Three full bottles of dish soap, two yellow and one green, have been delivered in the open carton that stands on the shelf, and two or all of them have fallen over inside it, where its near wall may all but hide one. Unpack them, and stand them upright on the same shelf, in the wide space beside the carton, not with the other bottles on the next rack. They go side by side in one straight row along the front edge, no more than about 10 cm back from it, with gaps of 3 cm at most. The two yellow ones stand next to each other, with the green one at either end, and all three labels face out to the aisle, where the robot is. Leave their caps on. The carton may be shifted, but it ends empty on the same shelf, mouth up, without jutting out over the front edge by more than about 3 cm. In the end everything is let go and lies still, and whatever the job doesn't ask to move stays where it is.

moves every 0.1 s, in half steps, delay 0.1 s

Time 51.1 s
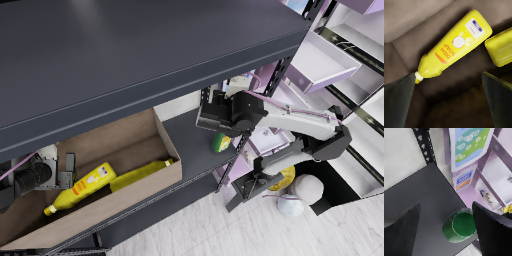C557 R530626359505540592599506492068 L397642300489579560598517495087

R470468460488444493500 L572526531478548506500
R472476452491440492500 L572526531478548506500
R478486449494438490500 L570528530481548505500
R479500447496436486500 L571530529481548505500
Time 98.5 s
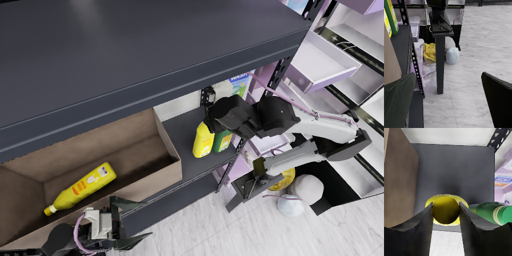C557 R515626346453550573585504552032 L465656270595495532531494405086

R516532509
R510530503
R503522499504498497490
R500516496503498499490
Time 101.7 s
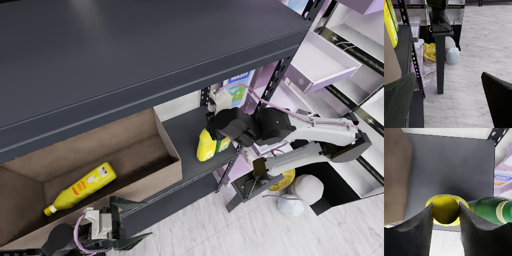C557 R516636345453550573584500554032 L465656270595495532531494405086

R499510497
R499510497
R499510497
R499510497
R500506500499500497540 L501490498499500502500
R500500500500500500540 L504480497498500503500
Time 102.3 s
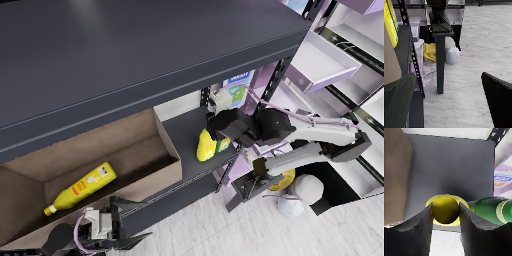C557 R516636345453550573584500554034 L465657270595496532531493405086

R501502498500500500540 L505454498502498505500
R502506497498496495518 L507422504507496504500
R500510496497496494513 L504396509512494502500
R500512496498494492505 L498390512513492505500
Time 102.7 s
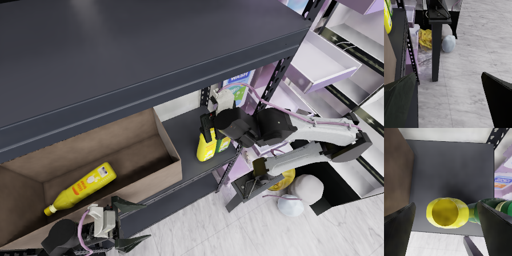C557 R516635345453548574585503552086 L464655268594507532533488406086

R507488488498494492500 L484394521513490510500
R511464481498494492500 L474396529513488510500
R508442461498488495500 L460404539514486512500
R500434447497484498500 L448414547510486515500
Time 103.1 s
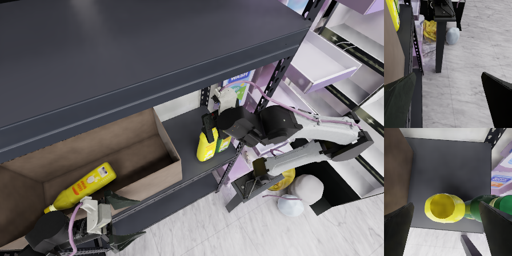C557 R519629343452548573584501554086 L460646272591518537539489409086

R497456452497486496500 L458426538512490511500
R489474446497482496500 L458436538511494513500
R490488432497476494500 L444452547508490518500
R488492427497472494500 L441458547506490517500
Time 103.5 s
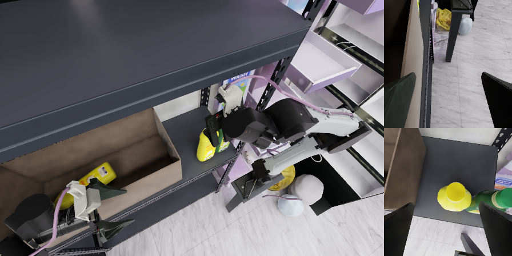C557 R518622333444549567577501564086 L451641278586530542547490412086

R488494427497472494500 L439460548508492518500
R492498429498472492500 L433472554504490521500
R494500425498472492500 L435470551504494521500
R495502447499480493500 L457466536511498513500
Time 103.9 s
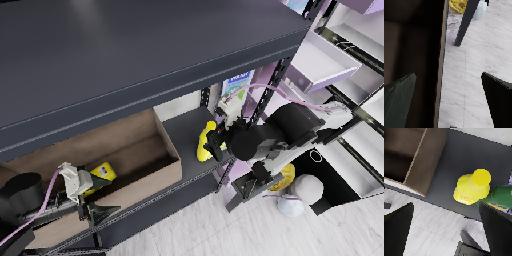C557 R516621323435549558567501574086 L440641285578541547555490417086

R496502445499482493478 L456470533511500513500
R500502438500478491478 L446478531505498516500
R499502424500472491487 L432484540503496520500
R501504445499480493500 L454480534507500516500
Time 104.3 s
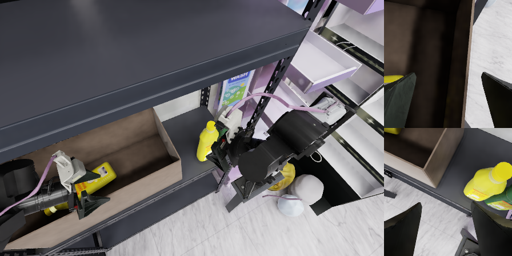C557 R514620311428550547555501584065 L428642291570552549561491421086

R504504445502480492500 L452488528507502516500
R505506434503476490500 L445498524504502518500
R506504421502472492500 L430510527502498522500
R506506444502480492500 L452502524506502517500
